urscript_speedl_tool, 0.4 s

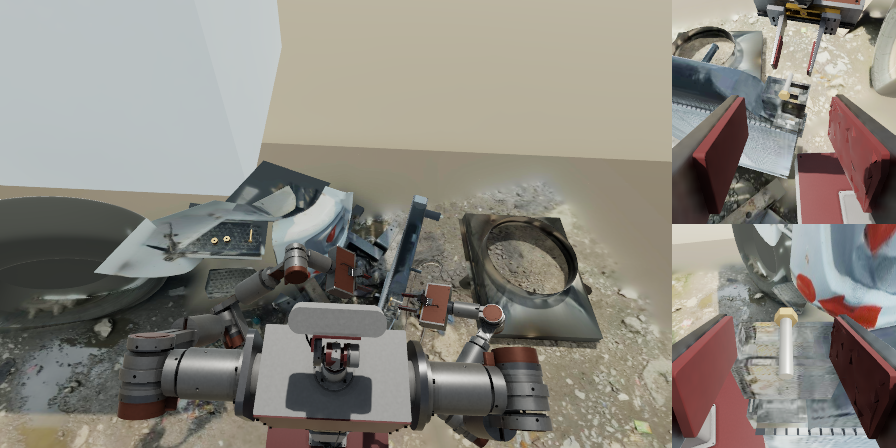R 277 1246 480, -87 39 29, 32 2 95, 45. L 133 1137 501, 78 63 -5, -6 0 -100, 40. Camera 1361, 2 84 54, 100 -3 0

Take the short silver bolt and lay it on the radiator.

speedl(in_tool([0.030, 0.000, -0.045, 0.00, 0.00, 0.00]), a=5) # right
rq_move(119) # right
speedl(in_tool([0.000, 0.000, 0.000, 0.00, 0.00, 0.00]), a=5) # left
rq_move(133) # left
